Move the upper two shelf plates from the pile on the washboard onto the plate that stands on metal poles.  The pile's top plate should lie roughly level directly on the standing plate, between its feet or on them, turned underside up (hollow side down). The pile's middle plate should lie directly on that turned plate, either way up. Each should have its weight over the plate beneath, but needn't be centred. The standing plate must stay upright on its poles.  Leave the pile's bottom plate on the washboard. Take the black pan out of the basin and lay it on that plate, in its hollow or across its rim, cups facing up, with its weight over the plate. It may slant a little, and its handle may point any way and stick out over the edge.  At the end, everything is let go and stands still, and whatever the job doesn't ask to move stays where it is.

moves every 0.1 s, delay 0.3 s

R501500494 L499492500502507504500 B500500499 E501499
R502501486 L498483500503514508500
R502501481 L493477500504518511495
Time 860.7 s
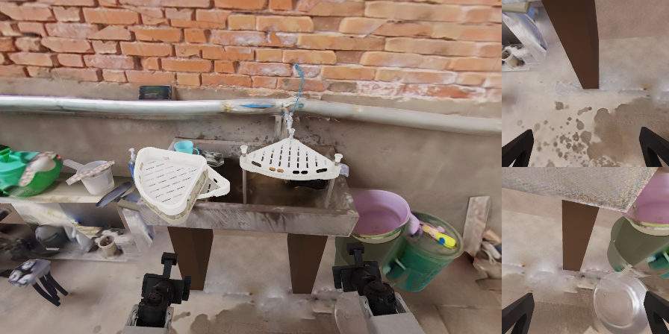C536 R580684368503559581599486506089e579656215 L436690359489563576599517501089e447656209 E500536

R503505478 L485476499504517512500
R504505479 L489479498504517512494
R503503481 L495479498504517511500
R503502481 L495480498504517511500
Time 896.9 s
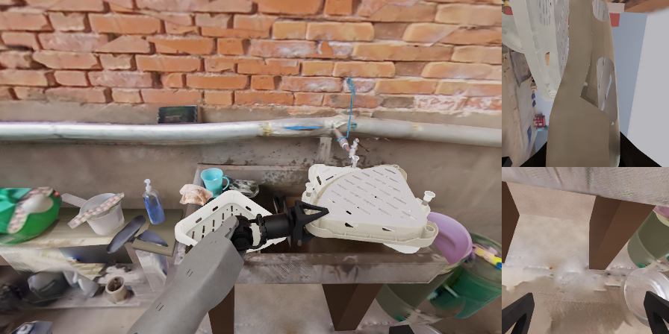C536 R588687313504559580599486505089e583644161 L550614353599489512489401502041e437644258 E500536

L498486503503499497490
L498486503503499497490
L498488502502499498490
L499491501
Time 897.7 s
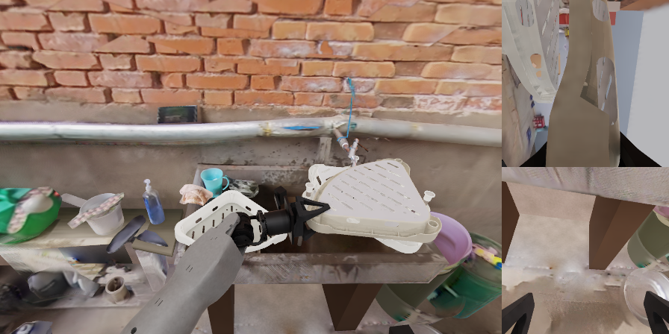C536 R588687313504559580599486505089e583644161 L548610354598487513487401500041e437643260 E500536

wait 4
L500505510500501499490
L500510519500502498490
L501512525500501498490
L503508525500501498490e504489520
L504503520e499487522
L501502519
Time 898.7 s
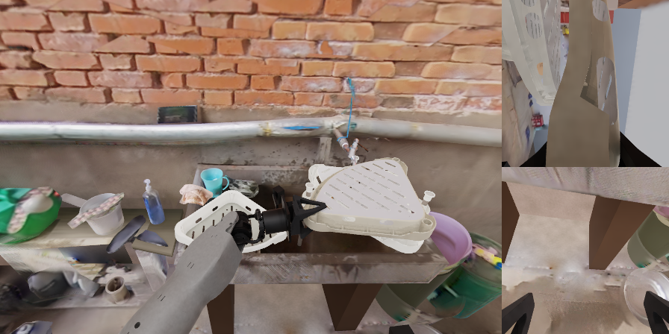C536 R588687313504559580599486505089e583644161 L547615361598486513486401500041e438642262 E500536

L497499516
L499501511
L503504507e495491511
L504503507e494490512
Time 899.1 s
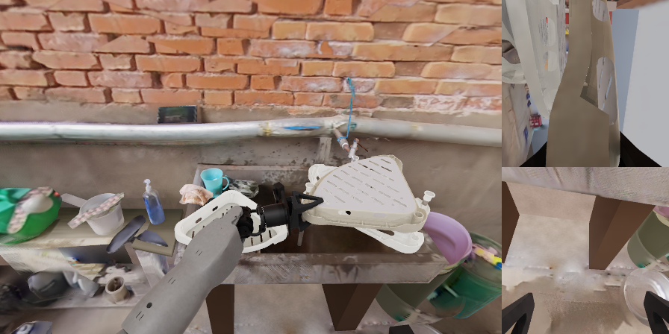C536 R588687313504559580599486505089e583644161 L547616368598484512484401499041e438638269 E500536

L501502508
L496501510
L498504507
L500505502500500501518e495495505
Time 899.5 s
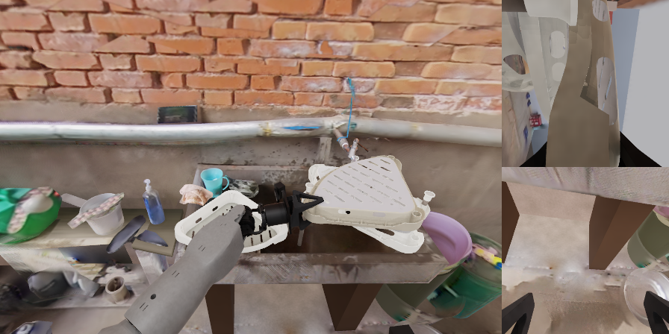C536 R588687313504559580599486505089e583644161 L549617369598484511484401500041e438636271 E500536

L501504501500500501518e494495504
L500503501500500501518
L498504502500499502505
L499506501
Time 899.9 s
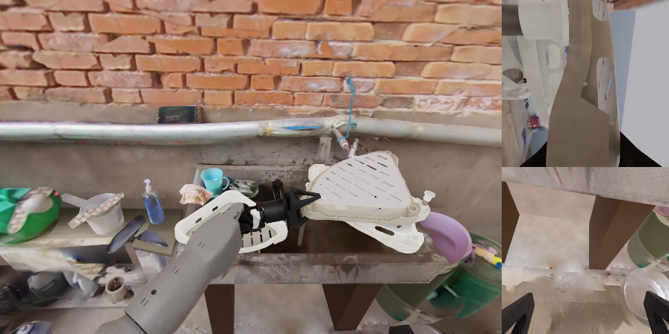C536 R588687313504559580599486505089e583644161 L549617370598481511481402499055e437635273 E500536

L500506500
L500504500
L501505500500500501509
L501505500500500501509
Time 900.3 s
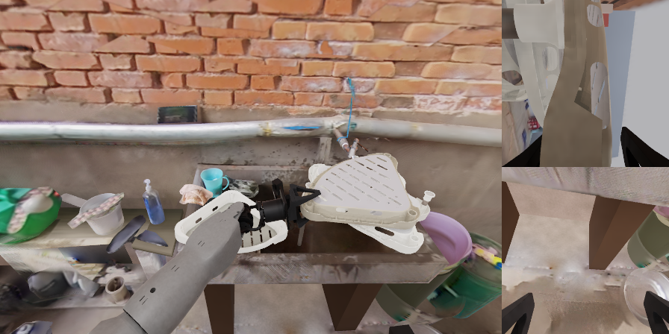C536 R588687313504559580599486505089e583644161 L548616371598482512482402499058e437635273 E500536

L501504499500500500512
L500503500500500500508
L500502500500500500505e494495504
Le494495505
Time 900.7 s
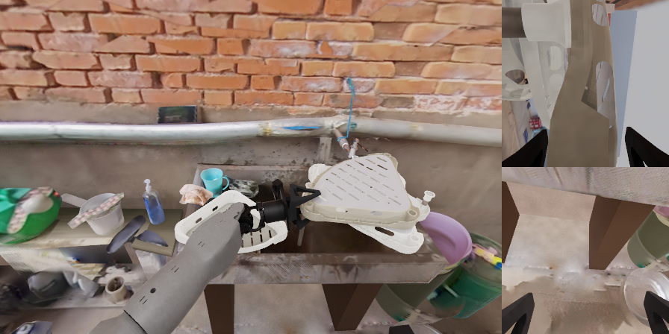C536 R588687313504559580599486505089e583644161 L548618371598483512483401498069e436634273 E500536

hold
L497496504
L499497502
hold
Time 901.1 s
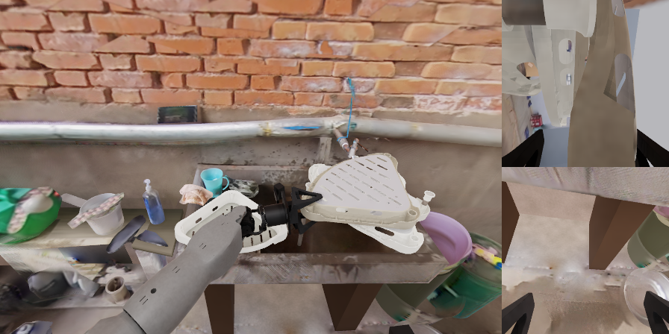C536 R588687313504559580599486505089e583644161 L548619370598484511484401499072e435634274 E500536

hold
hold
hold
hold
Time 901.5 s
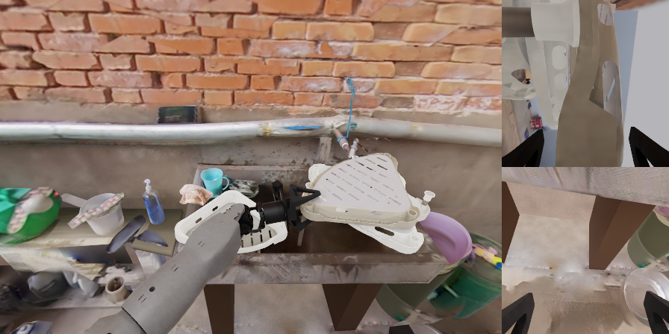C536 R588687313504559580599486505089e583644161 L548618371598483512483401499072e434633273 E500536

hold
L488502499
L477504498
L468508498
L466508498
L469511495e473494493
L471510494e472492494
L471508496505499507500
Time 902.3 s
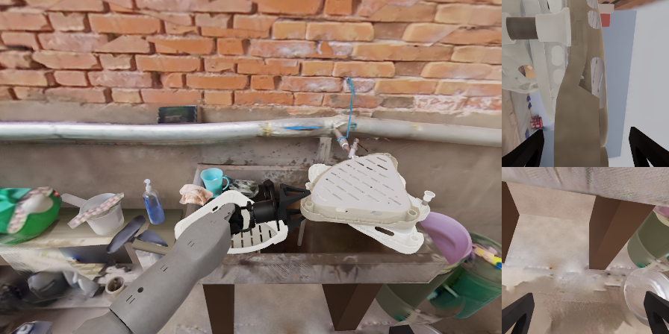C536 R588687313504559580599486505089e583644161 L538618371598483512483401497072e428632272 E500536

L471503499511497511500
L472498498515497513496
L474499497515497514500e462477499
L474500497514496514495e460473500
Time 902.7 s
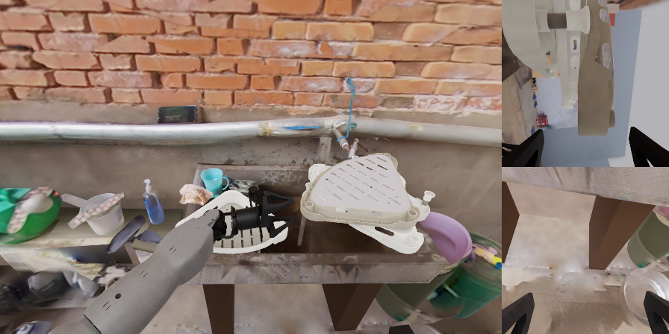C536 R588687313504559580599486505089e583644161 L528623368599490512491401492072e417629269 E500536

L470498499515496515500
L468496501515496514500
L472498498514496514500
L474500497514496514494e468475493
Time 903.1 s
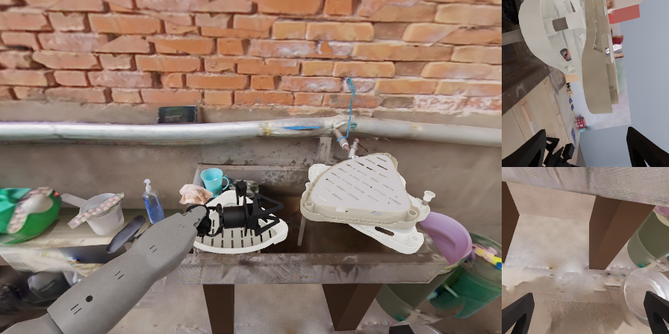C536 R588687313504559580599486505089e583644161 L518623367598506517511404473067e405622267 E500536

L474501496514497514494e469473493
L471499499515497515495
L470495502515496514500
L473498498515496514500
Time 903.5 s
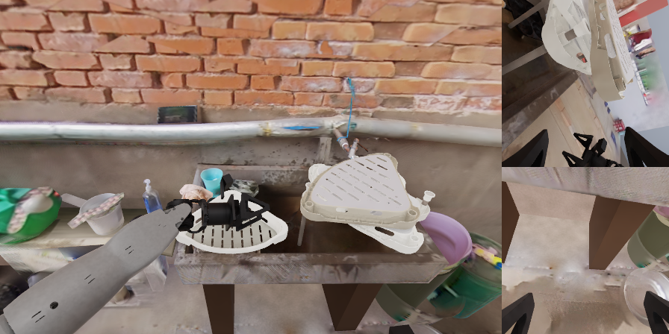C536 R588687313504559580599486505089e583644161 L507624365594523525532417454060e393613264 E500536

L474501496514496514500
L473502496514496514494
L473502496513496514494
L473502496513496514495
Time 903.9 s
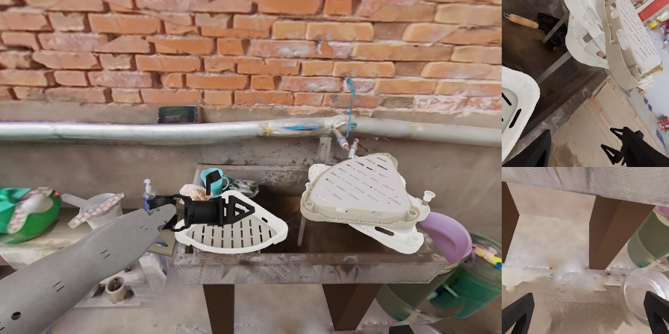C536 R588687313504559580599486505089e583644161 L497622365587534536550436441058e384606259 E500536

L473501496514496514500
L473502496514497514500
L473502496514497514500
L475502497512496513494
